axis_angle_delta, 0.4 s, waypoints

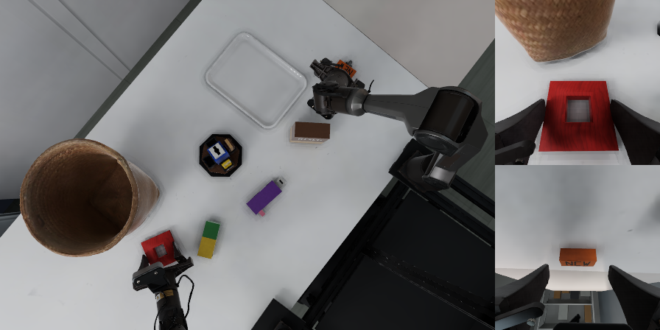R 334 -375 49, 3 -66 -75, 100 5 0, 83. L 412 338 20, 69 -33 -64, -45 -89 -3, 89. Camera 335 44 938, 5 -6 -100, -77 -64 0

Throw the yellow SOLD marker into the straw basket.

right position: 0.0 0.0 0.0; gripper: 8.4
left position: -0.9 0.4 0.7; rotation: 0.77 0.64 0.00 0.5; gripper: 10.0
